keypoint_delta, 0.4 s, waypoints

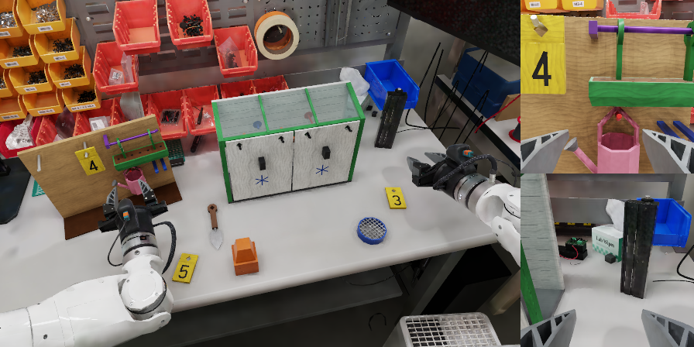R 363 621 618, -27 33 91, 96 0 28, 46. L -335 634 561, -35 -3 93, 94 -2 35, 51. Camera 774, -3 73 69, 100 3 0

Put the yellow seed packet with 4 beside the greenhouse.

R500500500504500501496500499 L444498488497445492491446483
